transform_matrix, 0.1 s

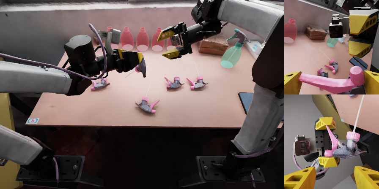R 353 -78 254, -14 93 -34, -41 -37 -84, 47. L 338 22 230, 50 -86 -6, -75 -47 47, 71. Camera -80 -6 558, 59 0 -81, 0 -100 0
right matrix: 0.903 -0.405 -0.145 0.353 -0.017 -0.369 0.929 -0.078 -0.430 -0.836 -0.340 0.254; gripper: 0.047
left matrix: 0.437 -0.747 0.501 0.338 0.194 -0.466 -0.863 0.022 0.878 0.474 -0.058 0.230; gripper: 0.071

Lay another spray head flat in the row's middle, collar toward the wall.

right matrix: 0.903 -0.403 -0.151 0.352 -0.012 -0.375 0.927 -0.078 -0.430 -0.835 -0.343 0.254; gripper: 0.046
left matrix: 0.222 -0.898 0.380 0.328 0.243 -0.326 -0.914 0.023 0.944 0.295 0.146 0.269; gripper: 0.030
